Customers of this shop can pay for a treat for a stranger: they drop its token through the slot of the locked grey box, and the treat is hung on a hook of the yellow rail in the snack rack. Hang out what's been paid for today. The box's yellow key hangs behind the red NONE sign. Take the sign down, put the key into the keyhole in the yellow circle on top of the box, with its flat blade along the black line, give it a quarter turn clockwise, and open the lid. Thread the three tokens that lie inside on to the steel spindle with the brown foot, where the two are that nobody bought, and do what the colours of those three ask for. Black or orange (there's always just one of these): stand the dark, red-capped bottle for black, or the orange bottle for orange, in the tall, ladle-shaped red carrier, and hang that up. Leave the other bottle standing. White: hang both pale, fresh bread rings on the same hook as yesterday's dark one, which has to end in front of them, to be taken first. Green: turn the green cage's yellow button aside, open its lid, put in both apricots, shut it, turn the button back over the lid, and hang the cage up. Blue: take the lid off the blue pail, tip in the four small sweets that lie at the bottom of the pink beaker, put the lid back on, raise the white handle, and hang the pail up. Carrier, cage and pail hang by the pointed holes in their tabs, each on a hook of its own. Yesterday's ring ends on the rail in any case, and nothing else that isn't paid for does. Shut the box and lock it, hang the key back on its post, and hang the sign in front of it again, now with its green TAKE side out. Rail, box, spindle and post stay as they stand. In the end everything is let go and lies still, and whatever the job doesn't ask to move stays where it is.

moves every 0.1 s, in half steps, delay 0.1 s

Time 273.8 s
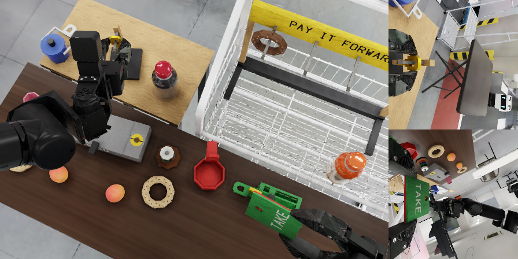C573 R538685267414512549510409540072e622651164 L456715370504550587600499496026e396636268

L502504510502500500514
L501500504502500500514
L500500500500502500511
L500500500500500500505
hold
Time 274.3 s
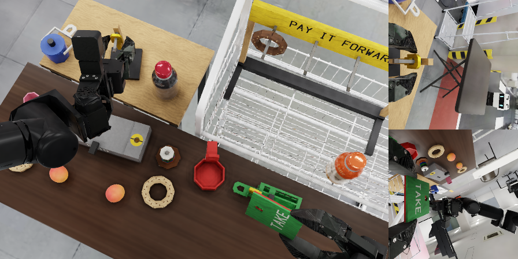C573 R538685267414512549510409540072e622651165 L457715371505549587600499495037e397637269

hold
hold
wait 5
R462504515505504507490 L499486480
R424508532511508514490 L497472460
R389510538514508522490 L496466452
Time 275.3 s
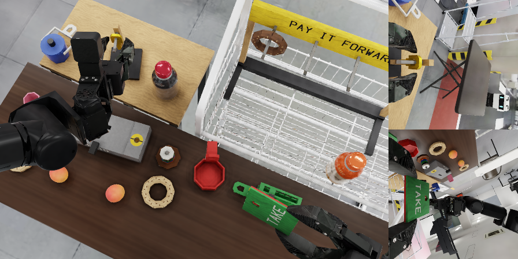C573 R531686270415507552515408536072e618657167 L456713367504549587600499496038e395636267

R382510543514510524490 L498466454
R378512546515510526490 L492466443517498479500
R380514545515510526490 L486466433533496456500
R380516547514512524490e383586541 L470500408526500453509
R381518549514512524490e376574544 L467506402520506452509
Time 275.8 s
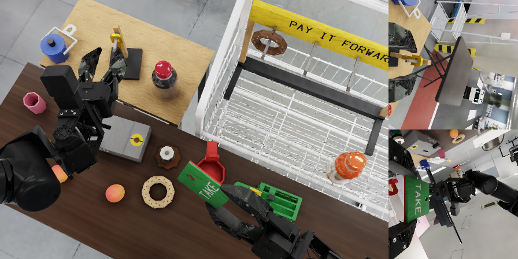C573 R501689282421481559536409519072e597679176 L454702353513529595596474494039e389633259

R388516546514512522490 L478498396508512454519
R396518545512510520490 L495490389500518455515
R415514535509508517490 L509474389487522460524
R430512531508506511490 L515476388474528466518
R465508518503504506490 L520462395465530472525
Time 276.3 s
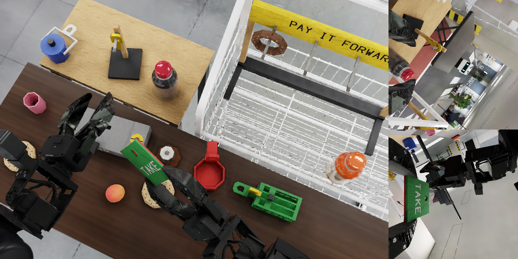C573 R477692292432462562552415505072e573690187 L455697325541521589576438480067e384624249

R487504506 L520462397455532477518
Re514494512 L525454410454532480515e504324430
Re517494515 L525452423452530482508e527338445
L534466429453530486500
L532468442455528488500
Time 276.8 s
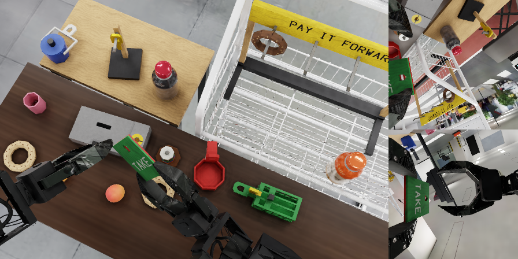C573 R476692293432461563553415505072e571689191 L463690300569546556558418495087e382591234

L533484468465522488500
L529494493476516492500
L518500499487508494500
Re510496510 L505498503
Re510496510
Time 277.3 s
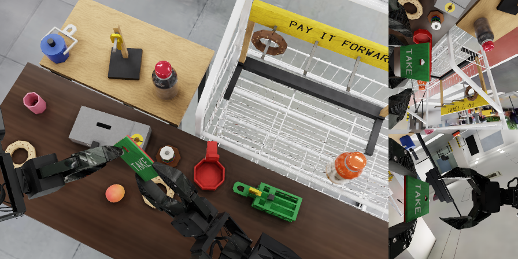C573 R476692293432461563553416505072e571689191 L469688295578550537552415505087e384584234

hold
hold
hold
L520514511500502502500
L540526519
L542522521
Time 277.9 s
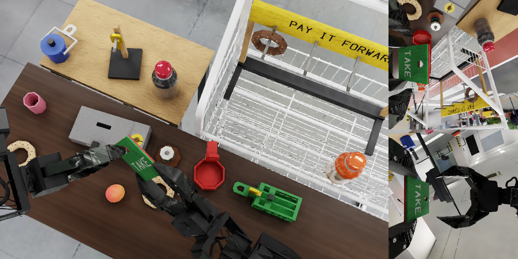C573 R476692293432461562553415505072e572689192 L471690296578551537553415505087e384587236

L533518516498500500500
L520514513
L514506508
L503504506500502502470
L500500502500502502470
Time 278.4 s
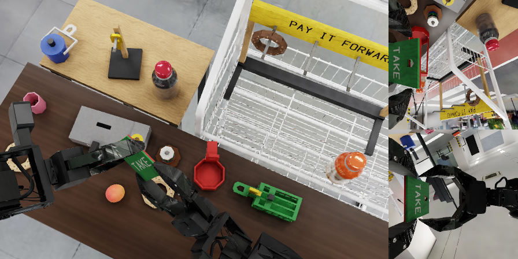C573 R476692293432461562553415505072e572689192 L478694299578551536553416506084e382594241

L500500502500500500475
L500500500500500500488
L500500500500500500488
L500500500500500500488
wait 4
R500500500502500500514
R500500500502500500514
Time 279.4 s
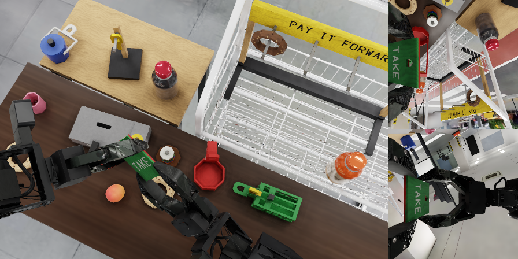C573 R476692293432461562553415505073e572689192 L478694299578551536553416505071e382594241

R500500500500498500511
R498500500500498500506
hold
hold
hold
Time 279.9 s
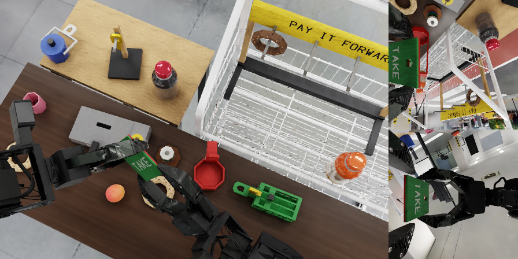C573 R476692293432461562553415505084e573689192 L478694299578551536553416505071e382593240

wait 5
R521512480 L476484490
R540524462 L452470480
R573536444476500516500 L450476491505498507490
R594530435455498534500 L462486503508496511490
R610520434450500537489 L465504531513494518490
R618504443450506537489 L457518558519492525490
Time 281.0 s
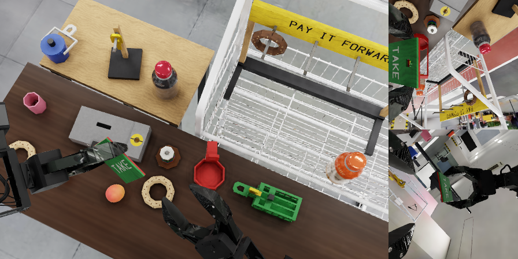C573 R492697282438463569566428521084e582687179 L467690298574555539558419503071e384586235

R622488454450516537479 L464528582522492533490
R620484457449520535484 L466536595525492538490
R620480465449528531478 L479538601525492540490
R623478470446532530484 L485540602523492541490
R615470474444536528482 L498538602523494541490
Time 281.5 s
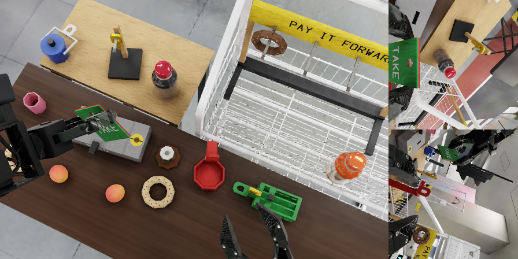C573 R525695273463485592589466531059e599674153 L457700321548566557583444495071e383594242

R610472477443540522488e551410434 L500538606523494541490
R596466479445538520493e546422459 L506540605523494541490
R592470480442536518500 L502542605523494541490
R575468487452530515500 L507540596518496535490
R561464491459524511500 L503534589516496532490
